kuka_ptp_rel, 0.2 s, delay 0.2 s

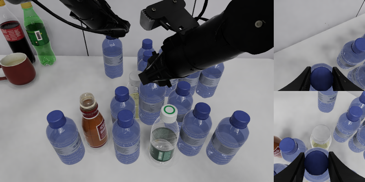R joints 39 90 -63 -1 26 -2, 334 -49 204, 52 43 -74, 63 -78 0, 29. L joints -27 121 -111 1 42 0, 522 59 195, 59 -29 -75, -45 -89 -1, 29. Camera 34 -16 440, 72 0 -70, 1 -100 1

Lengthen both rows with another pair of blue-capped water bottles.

R: PTP_REL {A1 -0.05, A2 0.15, A3 0.40, A4 -0.23, A5 -0.19, A6 0.56}
R: GRIP(10.5)
L: PTP_REL {A1 -0.62, A2 3.15, A3 -3.16, A4 -0.05, A5 0.09, A6 0.05}
L: GRIP(9.3)
